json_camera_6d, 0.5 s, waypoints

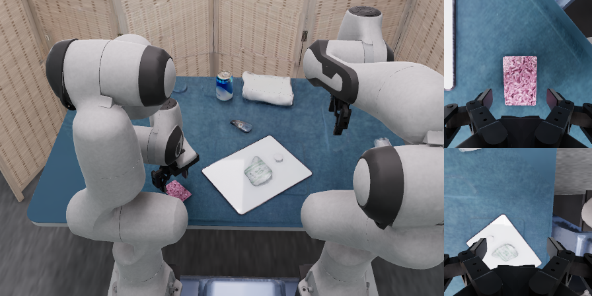R 307 -74 1165, 0 67 74, -4 74 -67, 85. L -151 108 1355, 0 69 73, -73 50 -47, 76. Camera 1098, 0 -69 -73
{"right": {"position": [0.307, -0.074, 1.165], "rotation": [0.999, 0.027, -0.022, -0.035, 0.738, -0.674], "gripper": 0.085}, "left": {"position": [-0.151, 0.108, 1.355], "rotation": [0.687, 0.527, -0.501, -0.727, 0.500, -0.471], "gripper": 0.076}}

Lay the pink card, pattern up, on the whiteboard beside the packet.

{"right": {"position": [0.261, -0.040, 1.278], "rotation": [0.999, -0.035, 0.033, 0.048, 0.731, -0.681], "gripper": 0.058}, "left": {"position": [-0.145, 0.132, 1.370], "rotation": [0.687, 0.527, -0.500, -0.726, 0.501, -0.471], "gripper": 0.036}}
